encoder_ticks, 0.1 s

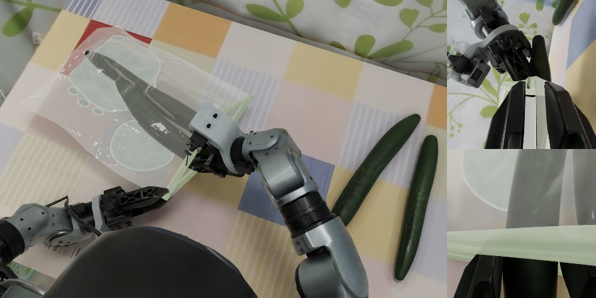R joints -73 -7 42 32 19 41 53, 286 114 65, -7 74 -66, 97 -10 -22, 37. L joints 3 60 -25 8 60 -39 53, 199 130 77, 63 -77 8, -7 -16 -98, 14. Camera 101 -15 690, 32 13 -94, 38 -92 0
1222,1964,2528,2408,2269,2514,2655,37,2078,2735,1766,2134,2732,1605,2649,14

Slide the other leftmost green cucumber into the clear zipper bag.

1211,1972,2541,2424,2260,2503,2660,53,2078,2733,1765,2136,2733,1605,2651,0
